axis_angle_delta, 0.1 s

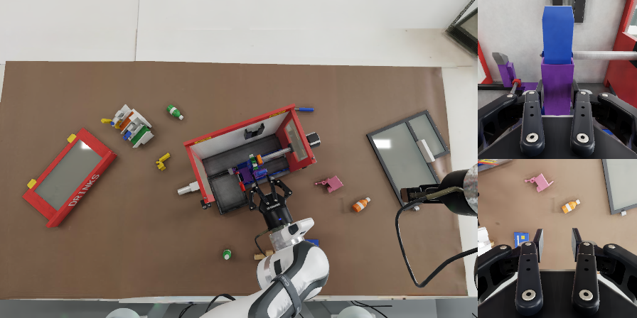R 457 -361 339, -1 0 -100, 7 -100 0, 36. L 514 -61 87, 91 34 -24, 35 -94 1, 36. Camera 451 20 890, 14 -2 -99, 0 -100 2

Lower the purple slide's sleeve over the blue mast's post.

right position: 0.0 0.0 0.0
left position: 0.0 0.2 -3.1; rotation: -0.31 0.75 -0.59 1.0; gripper: 0.0
